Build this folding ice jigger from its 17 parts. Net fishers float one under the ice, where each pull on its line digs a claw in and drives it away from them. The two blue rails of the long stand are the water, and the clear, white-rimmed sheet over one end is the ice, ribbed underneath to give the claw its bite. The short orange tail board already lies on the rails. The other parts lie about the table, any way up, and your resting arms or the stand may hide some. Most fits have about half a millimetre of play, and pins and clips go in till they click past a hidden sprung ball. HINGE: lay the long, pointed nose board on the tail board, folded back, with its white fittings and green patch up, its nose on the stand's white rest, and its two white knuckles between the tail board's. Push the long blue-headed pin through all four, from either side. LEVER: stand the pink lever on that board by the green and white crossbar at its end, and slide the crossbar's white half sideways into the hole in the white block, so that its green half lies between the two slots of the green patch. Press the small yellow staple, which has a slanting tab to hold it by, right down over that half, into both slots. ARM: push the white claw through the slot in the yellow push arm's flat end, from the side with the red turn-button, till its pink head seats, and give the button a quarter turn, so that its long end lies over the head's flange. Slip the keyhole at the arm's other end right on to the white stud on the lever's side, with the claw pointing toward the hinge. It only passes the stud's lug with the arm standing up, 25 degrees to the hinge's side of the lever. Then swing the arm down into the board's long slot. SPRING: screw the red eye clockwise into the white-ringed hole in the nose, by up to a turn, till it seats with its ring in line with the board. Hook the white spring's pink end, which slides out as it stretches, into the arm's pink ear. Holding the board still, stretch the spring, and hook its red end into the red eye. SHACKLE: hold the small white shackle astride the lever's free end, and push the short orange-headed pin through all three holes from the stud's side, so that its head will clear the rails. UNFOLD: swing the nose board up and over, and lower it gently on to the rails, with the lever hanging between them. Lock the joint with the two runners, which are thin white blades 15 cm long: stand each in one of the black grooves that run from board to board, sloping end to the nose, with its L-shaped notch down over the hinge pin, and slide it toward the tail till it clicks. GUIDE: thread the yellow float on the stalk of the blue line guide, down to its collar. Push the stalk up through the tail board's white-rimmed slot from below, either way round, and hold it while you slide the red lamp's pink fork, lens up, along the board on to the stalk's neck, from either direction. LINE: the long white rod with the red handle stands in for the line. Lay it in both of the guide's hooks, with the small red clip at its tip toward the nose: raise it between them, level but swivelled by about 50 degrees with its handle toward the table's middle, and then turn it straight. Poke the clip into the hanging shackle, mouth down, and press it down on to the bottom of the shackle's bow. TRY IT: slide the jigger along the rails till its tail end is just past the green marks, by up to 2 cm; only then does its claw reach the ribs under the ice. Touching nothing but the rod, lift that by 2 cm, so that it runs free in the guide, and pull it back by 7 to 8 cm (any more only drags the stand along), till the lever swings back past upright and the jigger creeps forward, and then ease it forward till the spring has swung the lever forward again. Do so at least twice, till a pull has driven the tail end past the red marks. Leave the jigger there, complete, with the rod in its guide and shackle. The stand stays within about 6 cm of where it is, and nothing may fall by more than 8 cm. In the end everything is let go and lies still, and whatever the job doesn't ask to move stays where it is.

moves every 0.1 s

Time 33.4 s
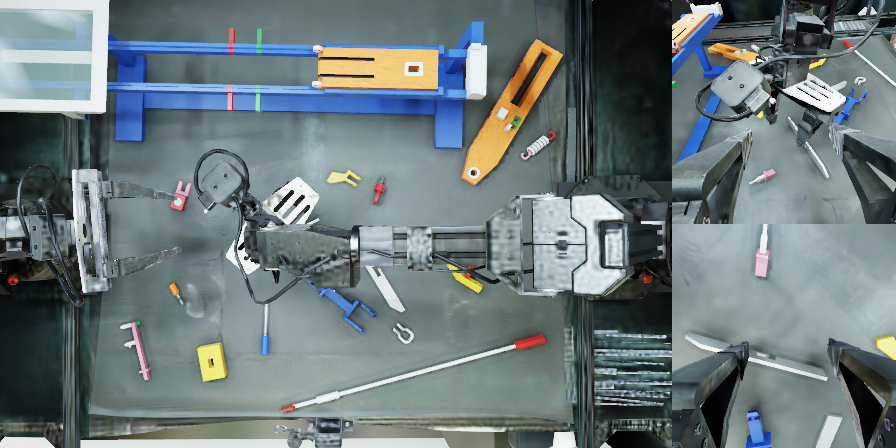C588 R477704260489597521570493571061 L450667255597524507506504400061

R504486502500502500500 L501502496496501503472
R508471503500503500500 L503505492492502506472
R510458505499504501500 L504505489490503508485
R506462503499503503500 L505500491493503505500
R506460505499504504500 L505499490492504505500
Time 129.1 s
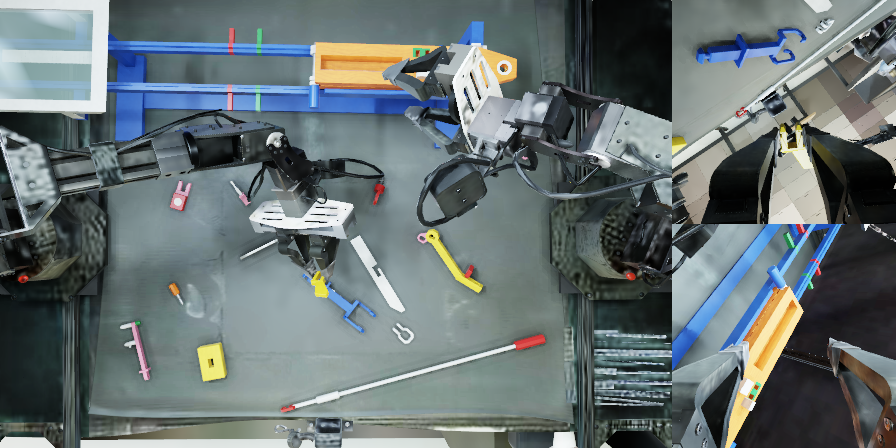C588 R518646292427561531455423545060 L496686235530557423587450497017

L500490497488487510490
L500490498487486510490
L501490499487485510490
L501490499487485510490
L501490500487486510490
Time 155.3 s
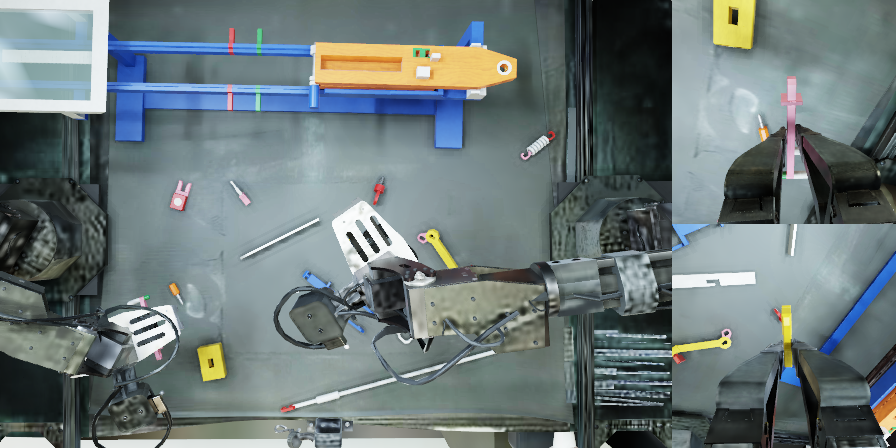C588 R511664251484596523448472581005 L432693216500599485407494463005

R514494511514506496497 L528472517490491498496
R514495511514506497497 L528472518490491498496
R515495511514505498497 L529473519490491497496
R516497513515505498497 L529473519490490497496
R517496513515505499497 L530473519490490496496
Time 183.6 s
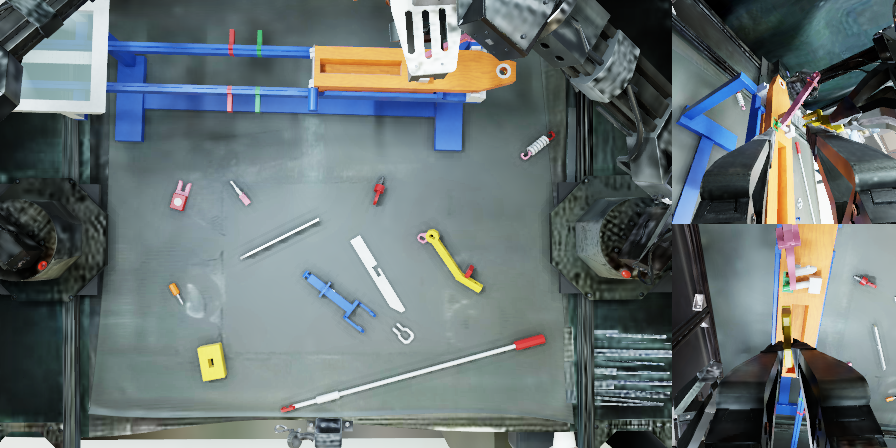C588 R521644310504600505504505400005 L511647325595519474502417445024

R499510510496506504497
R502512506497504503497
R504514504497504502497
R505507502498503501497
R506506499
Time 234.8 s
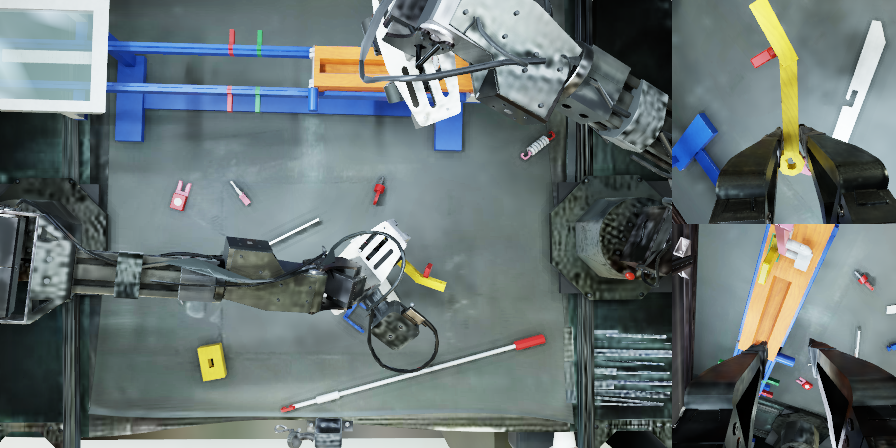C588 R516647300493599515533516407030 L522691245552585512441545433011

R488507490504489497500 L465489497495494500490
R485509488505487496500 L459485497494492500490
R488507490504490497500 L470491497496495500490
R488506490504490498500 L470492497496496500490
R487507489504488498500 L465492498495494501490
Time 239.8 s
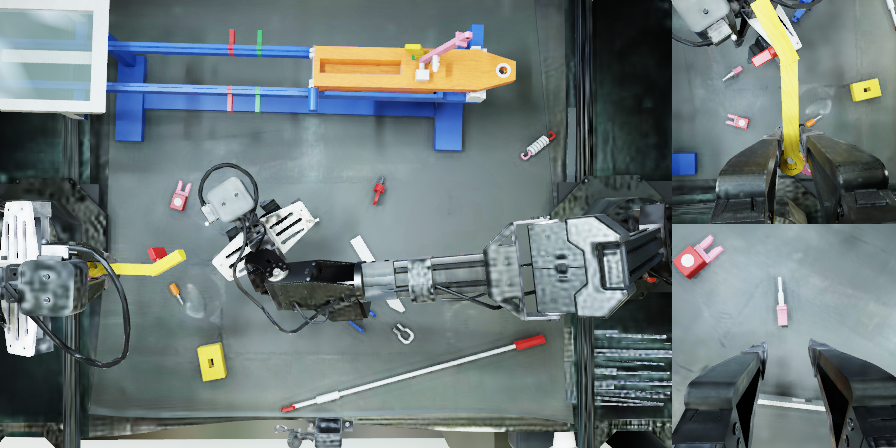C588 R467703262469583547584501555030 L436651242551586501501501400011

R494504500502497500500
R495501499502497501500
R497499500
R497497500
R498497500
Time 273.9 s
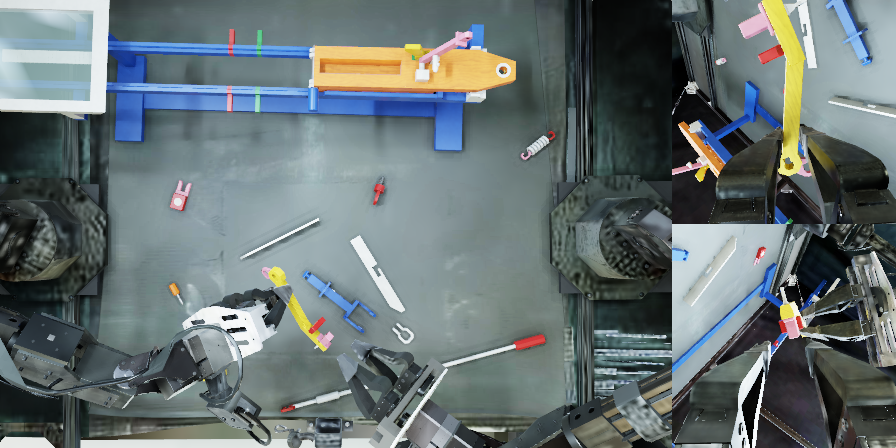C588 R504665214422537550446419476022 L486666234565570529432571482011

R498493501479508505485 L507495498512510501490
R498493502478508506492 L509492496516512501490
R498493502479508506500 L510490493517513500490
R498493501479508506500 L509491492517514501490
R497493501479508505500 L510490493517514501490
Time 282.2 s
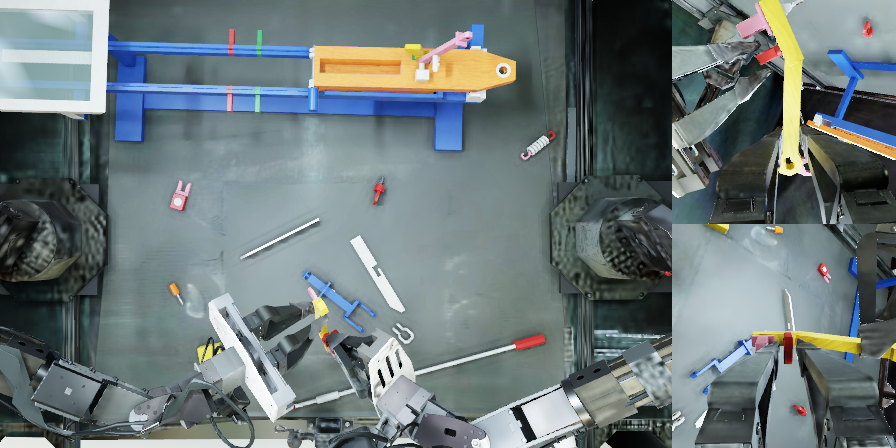C588 R499667217430565530476439575009 L498657228579549536441545567011

R500500500500500500495
hold
hold
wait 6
R500500500496506504500
R500500500492512507500
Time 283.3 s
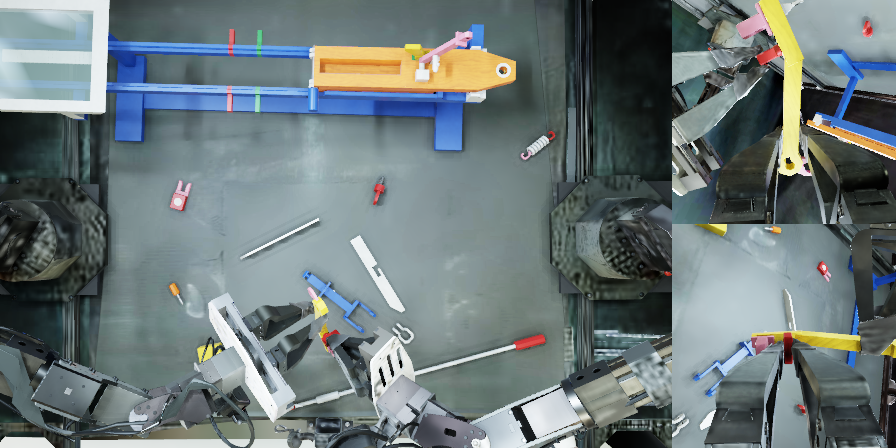C588 R499667217430564531481441579004 L498657228579549537441545567011

R500500499491515509500
R500500499491515509500
R500500500491515509500
R500500500491515510500
R500500499491515510500
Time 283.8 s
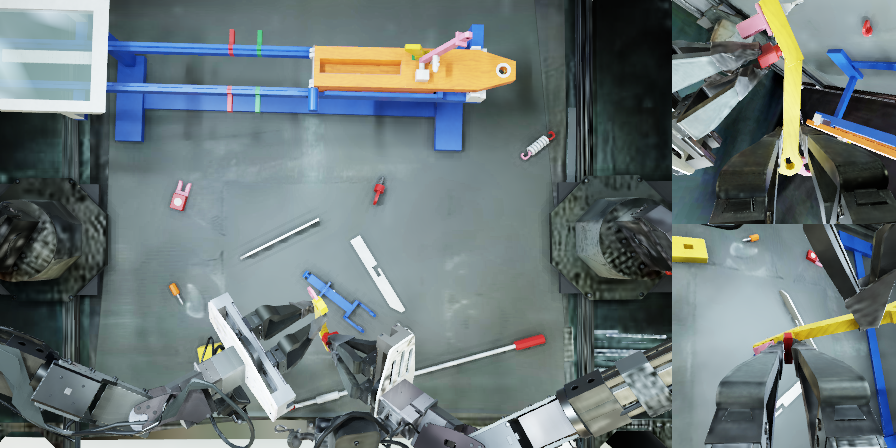C588 R499667217429559538510455589004 L498657228579549537441545567011

R500500499491516509500
R500500500491516509500
R500500499491515509500
R500500500491515509500
R500500499491515510500
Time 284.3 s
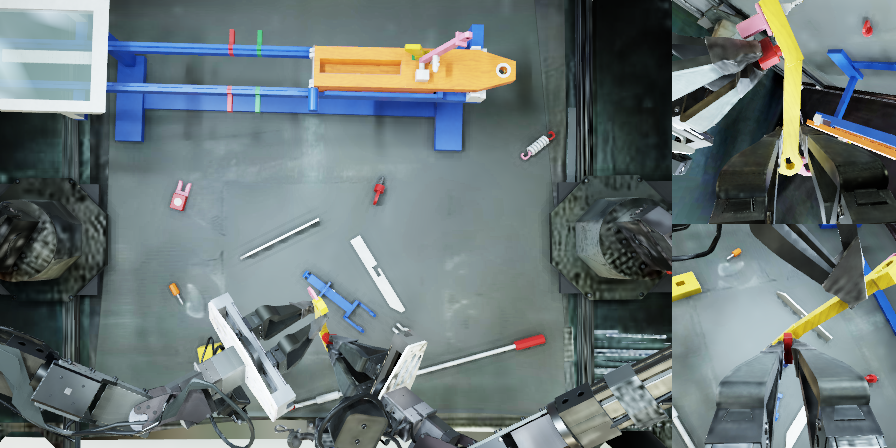C588 R499667217431556546538475589004 L498657228579549537441545567011

R500500499491516510500
R500500500492516509500
R501500499492515509500
R500500500491515509500
R501499501491516509500
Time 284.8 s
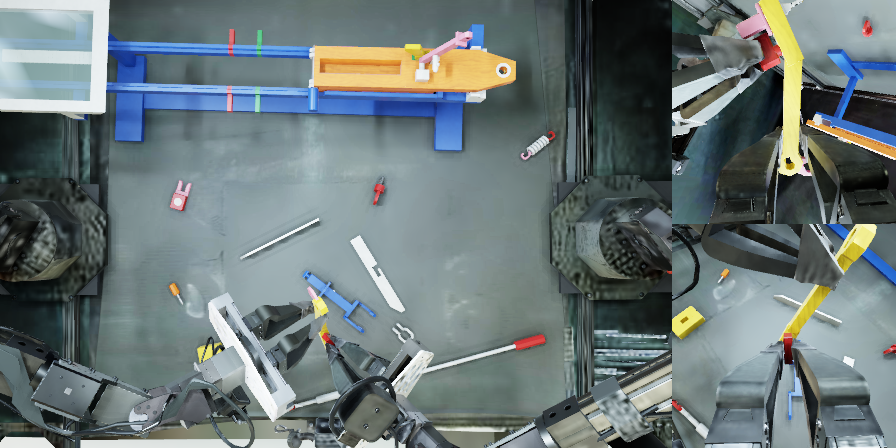C588 R499667217436555554562496578004 L498657228579549537441545567011

R500500500491516509500
R501500500491516509500
R501500501491516509500
R501500500491515509500
R501500499491515509500
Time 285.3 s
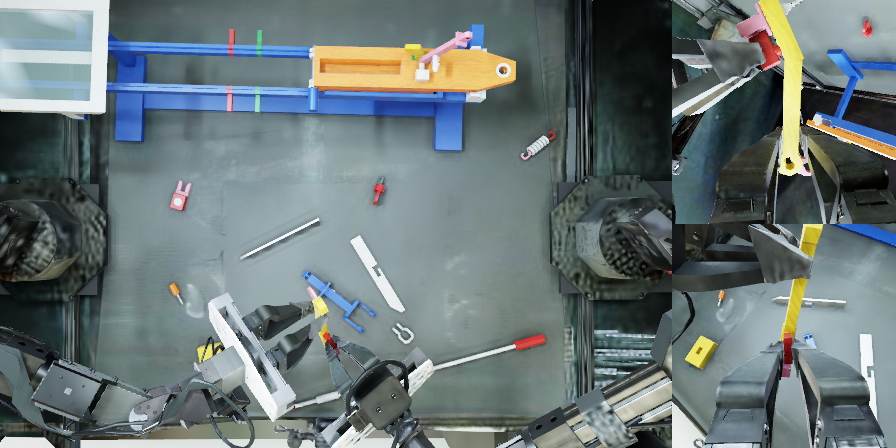C588 R499667217442555559578516561004 L498657228579549537441545567011

R501500499491515510500
R501500499490516509500
R501499500494510506500
R501500500499504502500
hold
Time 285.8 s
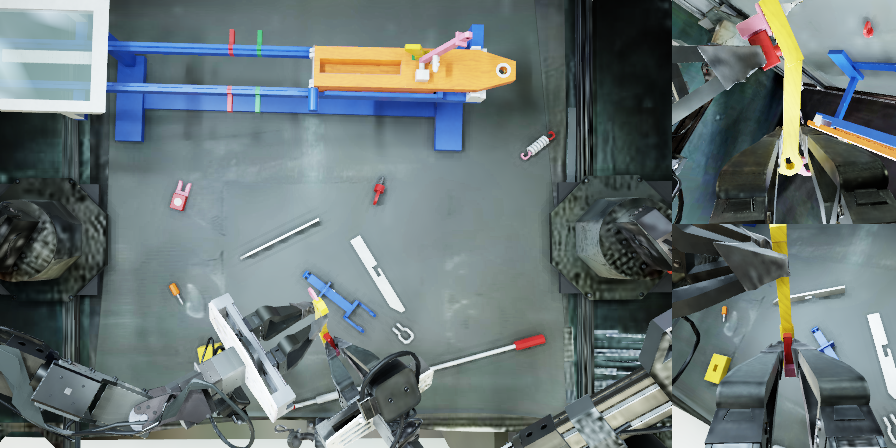C588 R499667217447557563584532543004 L498657228579549536441545567011

hold
hold
hold
R501500501501500500511
R501500500501500500511
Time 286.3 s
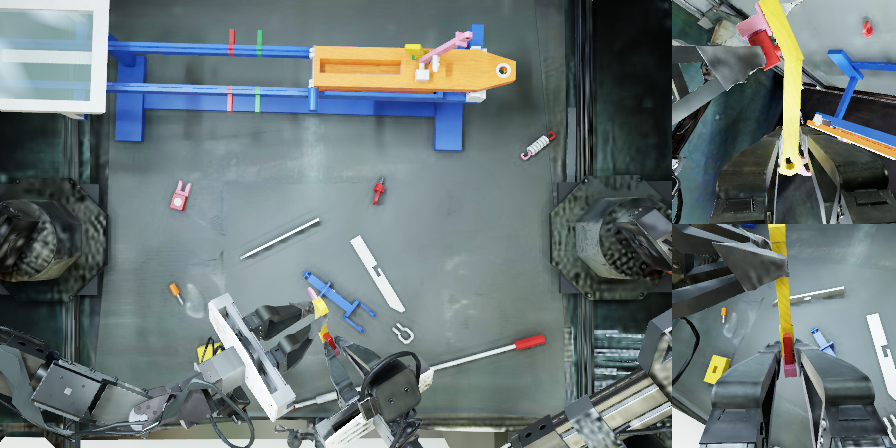C588 R499667217447556563585532543011 L498657228579549536441545567011

R501500500500500500507
hold
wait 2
R504496494
R509492490
R511488485
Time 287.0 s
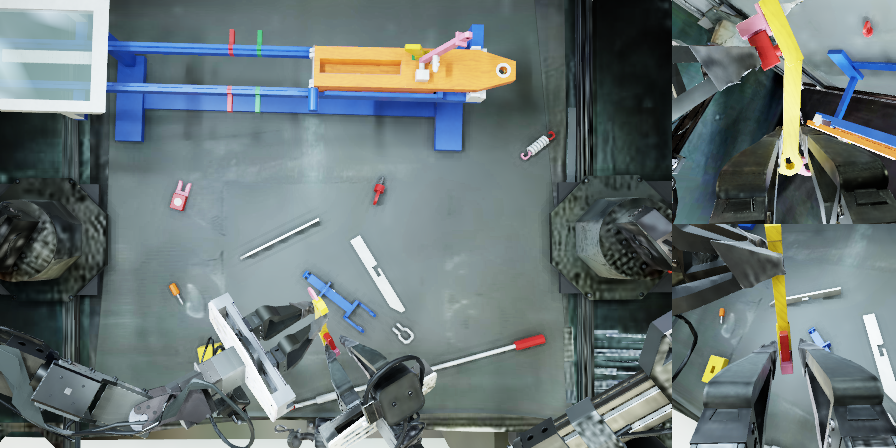C588 R500666216448556564585531543015 L498657228579549536441545567011

R512484483
R508487488
R504489494
R501492498
R501492499
R501492499
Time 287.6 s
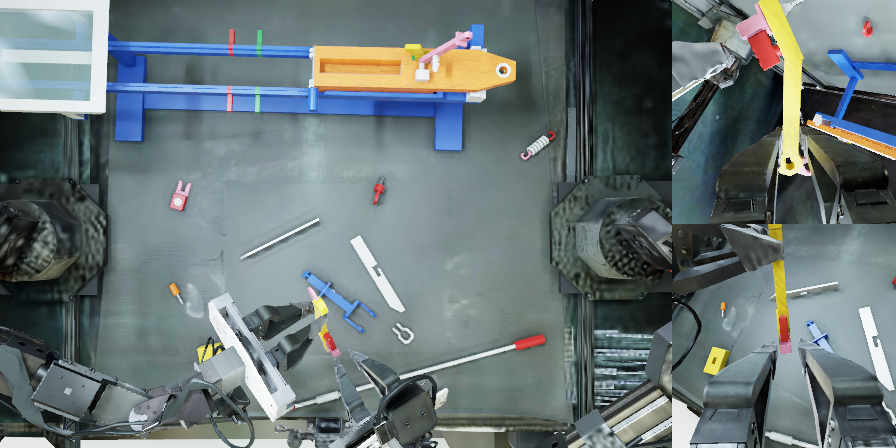C588 R503665213447556564585530543015 L498657228579549536441545567011

R500493499
R500494498
R500496500
R501498499
hold
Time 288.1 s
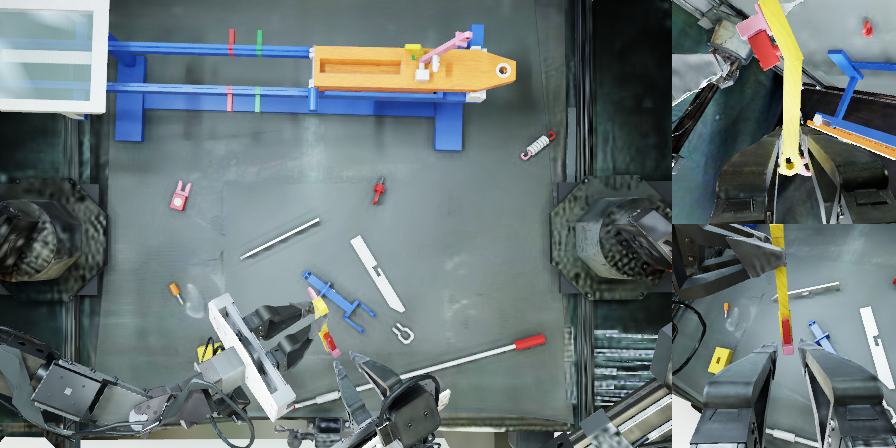C588 R503663213447556564585532543015 L498657228579549536441545567011

hold
hold
R500487502506498497500
R501473504511496495500
R501471506515494493500
R501476508516494492500
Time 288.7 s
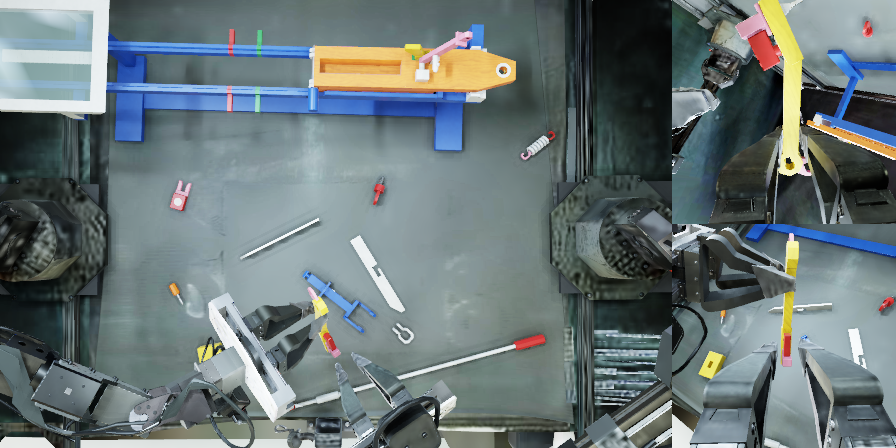C588 R503656214448551568584518551015 L498657228579549536441545567011

R501481509517494491517
R501483509518495491517
R500484508518495491509 L487494499496496502490
R500486507519495491500 L474489496492492504490
R500488507519495490500 L471484497488488505490
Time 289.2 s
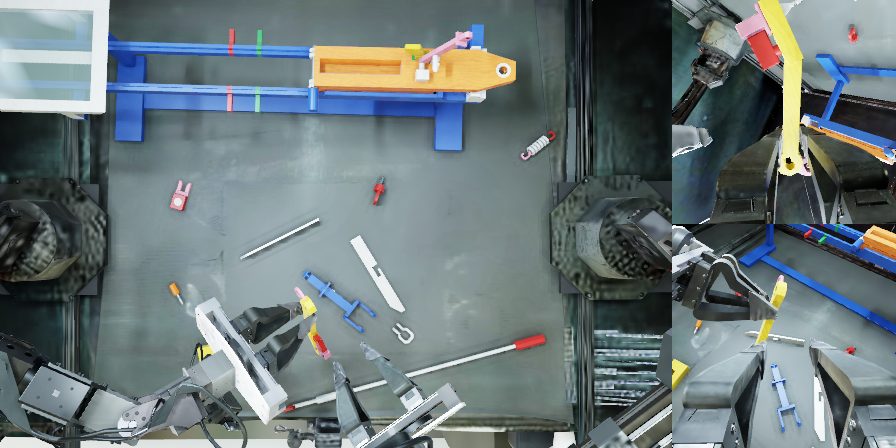C588 R504647218448540576580490560031 L493655228575554539435547560011

R500492507519495490500 L474486499486486506490
R500493508519496489500 L479489502485485506490
R500496508519496488500 L482491503484485506490
R500497508520497488500 L484490501484485506490
R500498509520497488500 L485490502484484505490
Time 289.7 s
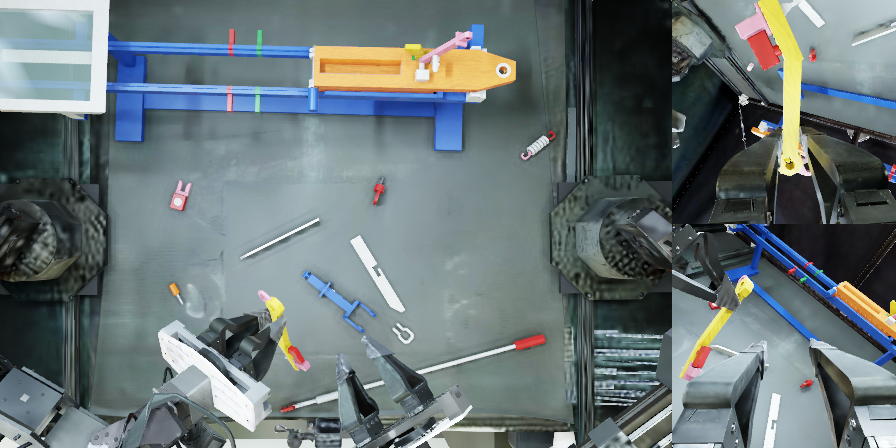C588 R505641221448528581572464559031 L485652227562568540422550536011

R501501508521498487500 L486492504484483505490
R500501509521498487500 L487493506485482506490
R501502509520499487500 L489493506485482506490
R500503510520499487500 L490494505485482506490
R500504510520500487500 L491495505485483505490
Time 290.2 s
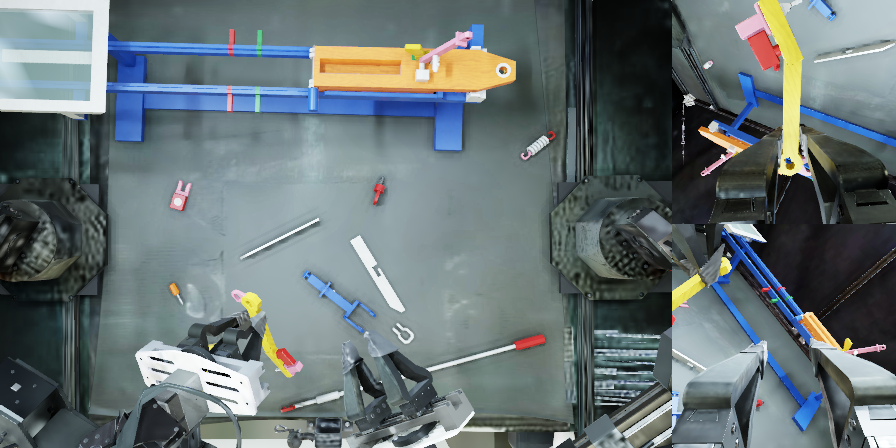C588 R506637225449513585559434546031 L479649228545582536412548500011

R499504511521500487500 L492495504485483505490
R499505511521501487500 L492495504485482505490
R499506513520501487500 L492495504485482506490
R499507514520502487500 L493495504485483506490
R499508513520502487500 L494496503485483506490
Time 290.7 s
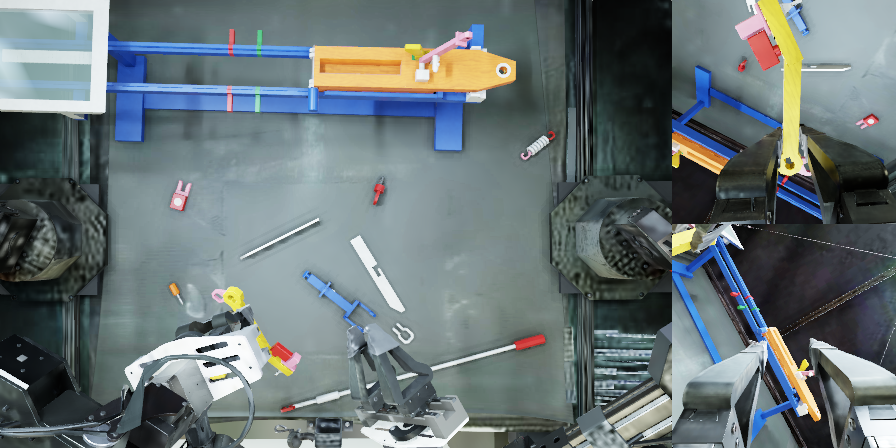C588 R507636228450498586545414524031 L475646230530592526413538467011

R499514512517503489500 L495496503486485505490
R499520510513503491500 L496496502489487504490
R499522508511502493500 L498497502491490503490
R499520508509502494500 L498498501493492502490
R498516507506501496500 L499498502495495501490
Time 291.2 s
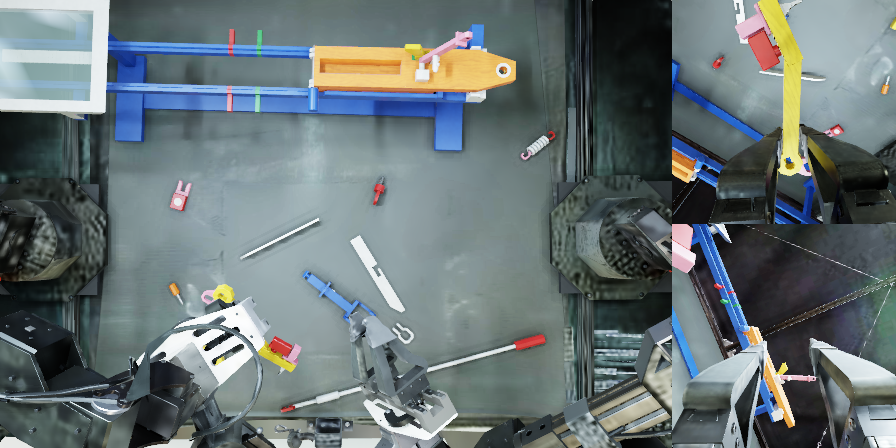C588 R507640230451490586536407510031 L473645230522596517418528449011

R498512505504501497500 L499498502492491503490
R499510505503501498500 L498496503488486504490
R498509504503501498500 L497495504486483505490
R499509504503501498500 L497496504485483505490
R499509504502501498500 L498495502485483505490
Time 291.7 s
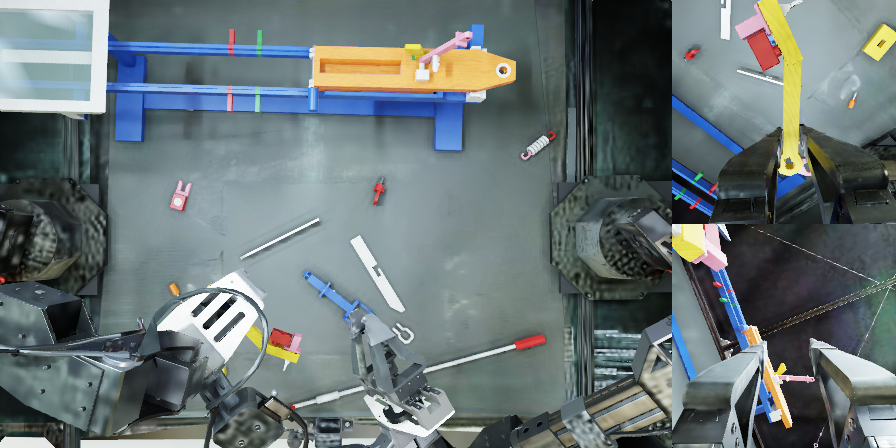C588 R507641231451489586535407508031 L472644231514599504430513429011

R499506504 L498495502485483505490
R499505502 L499496501490490503490
R499503501 L500498501495496502490
hold
hold
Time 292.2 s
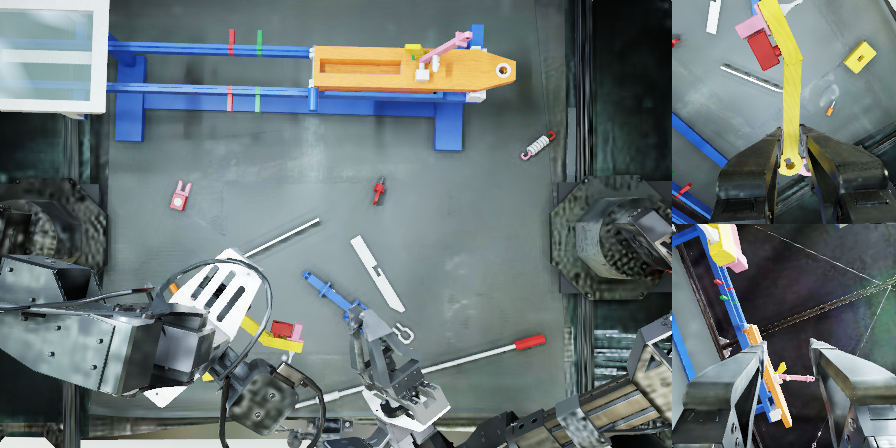C588 R507642231451488586534406507031 L471643231510599496439503421011

hold
hold
hold
hold
hold
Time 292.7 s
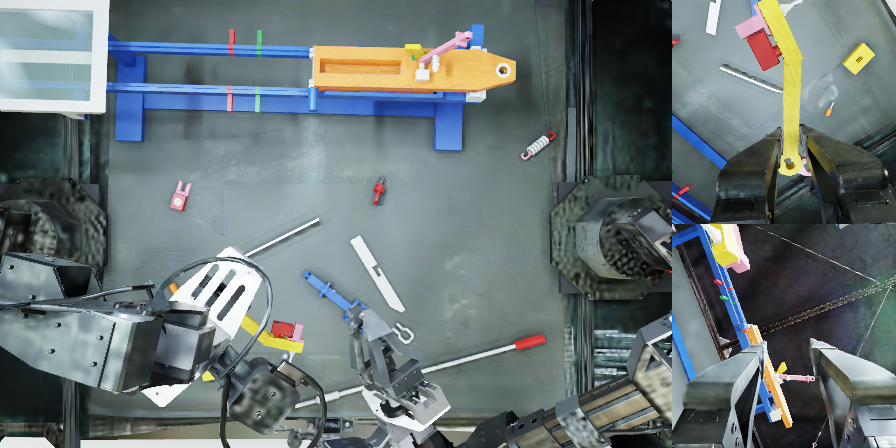C588 R507642231451488586534406507031 L471643231510599495439502421011

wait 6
L500499500495494502490
L499498501489488504490
L500496502486484505490
L500496502486484505490
L500497500486485505490
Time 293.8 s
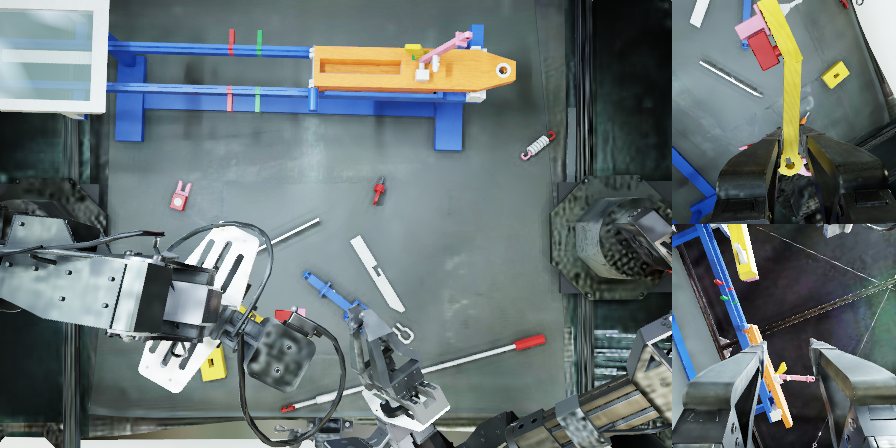C588 R507643231451488586534406507031 L471642232507598480457485411011

L501496500485485504490
L502497500484485505490
L502497500484485505490
L502500500484485506490
L502501500484485506490
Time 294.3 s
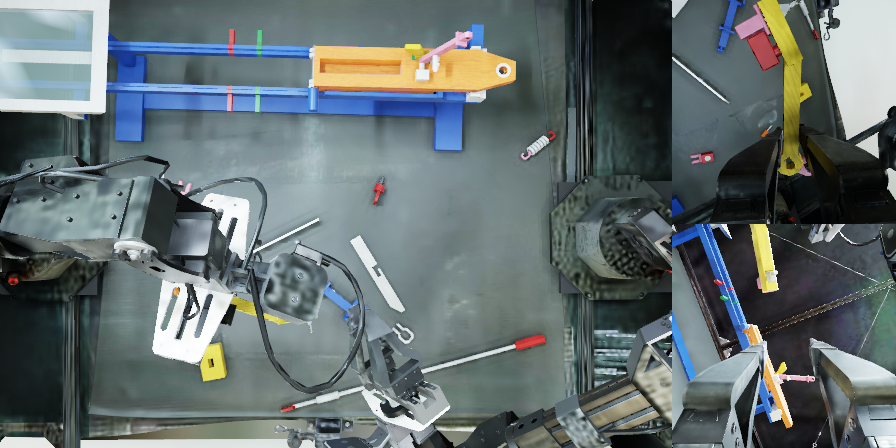C588 R507643231451488586534406507031 L473640233509591459480462410011

L502500500484485506490
L503501499484486506490
L504499499484486505490
L504500499483486505490
L505500499482486505490
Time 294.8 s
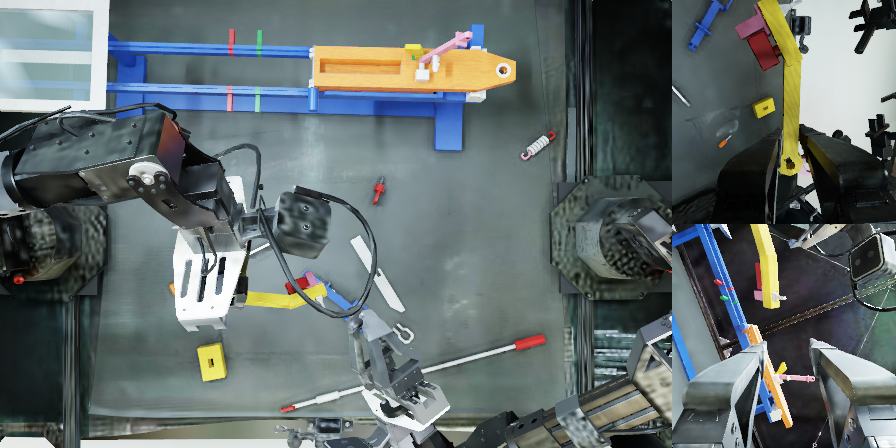C588 R507643231451488586534406507031 L475639234515580441504440420011

L505498500483486505490
L506498499483486504490
L507498499482486504490
L507497499482486503490
L507497499482487503490
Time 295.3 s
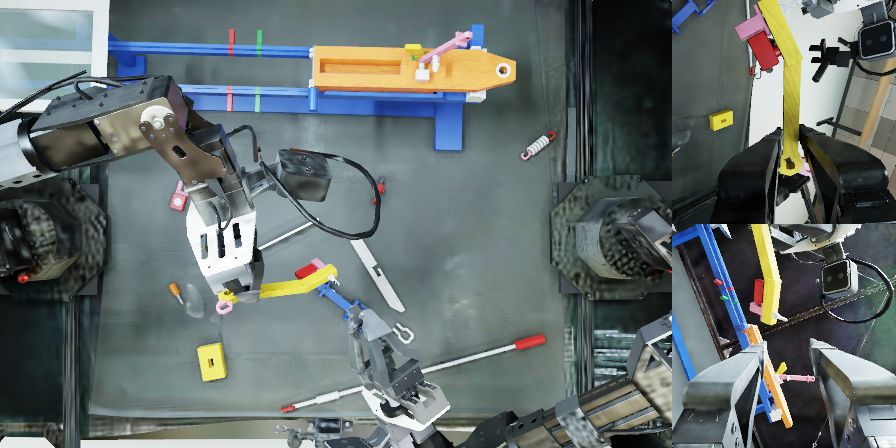C588 R507643231451488586534406507031 L479639235524565428523424439011

L508497499481487503490
L509497499481487503490
L510497500481487502490
L511497500481487502490
L512497500480487501490
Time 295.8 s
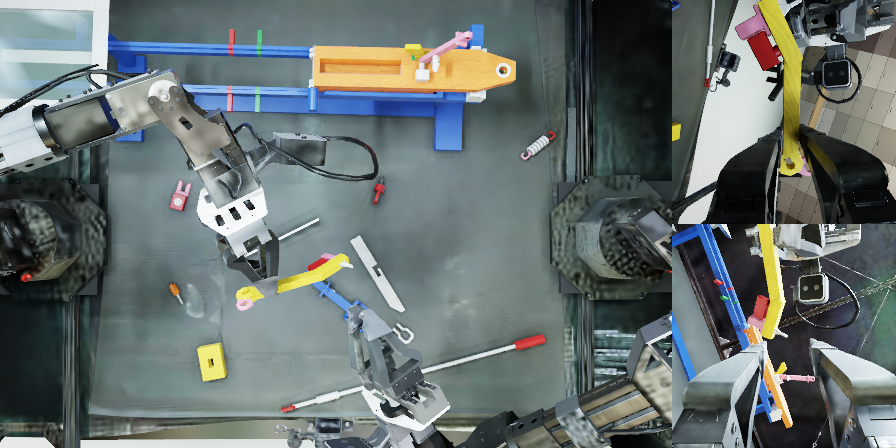C588 R507643231451488586534406507031 L485638236539543419537412471011

L514498500480487502490
L516499501480488502490
L516500501481489501490
L511502501486492501490
L509502500490494500490
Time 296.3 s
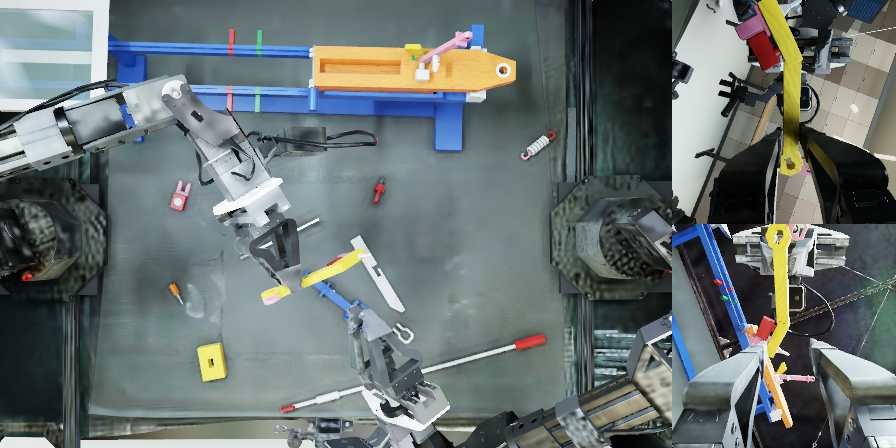C588 R507643231451488586534406507031 L491637236552523418541409500011

L509503500492496500490
L509503499493497500490
L508503499493497500490
L507502498493497499490
L507503498494497499490
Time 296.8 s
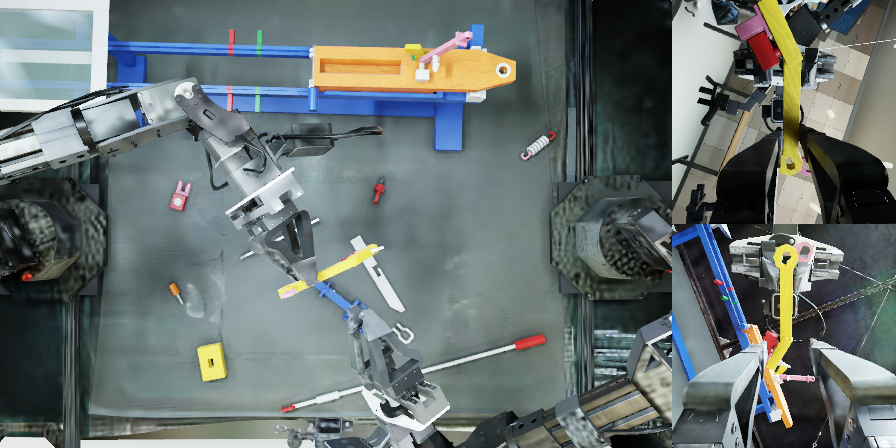C588 R507643231451488586534406507031 L495638238557516419540409511011

L504503497495498500490
L501502497497499499490
L499502495
L498502495
L498502494
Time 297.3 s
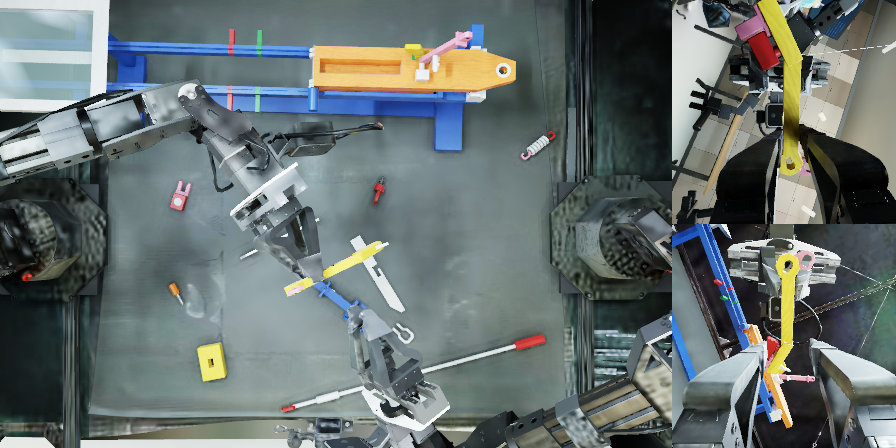C588 R507643231451488586534406507031 L497638238560512421539409515011

L498502494
L498501495
L499500497
L499500497
hold
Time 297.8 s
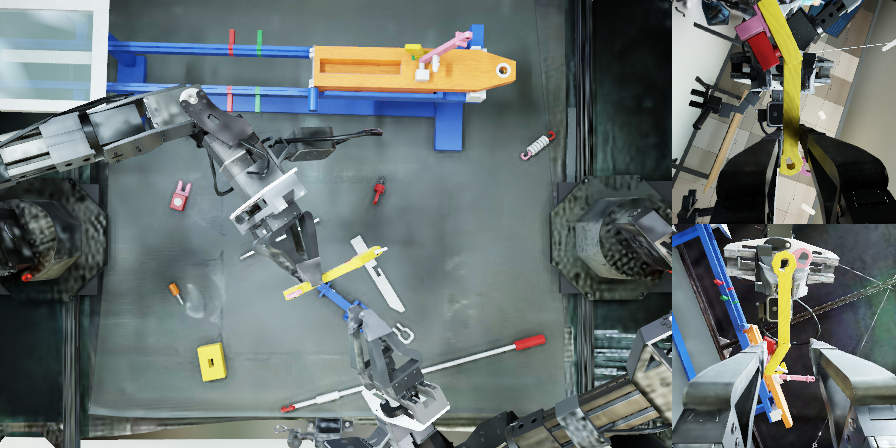C588 R507643231451488586534406507031 L496639237559512420539409516011

hold
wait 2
R497500509
R494499516500499501500
R493500517
R495498518
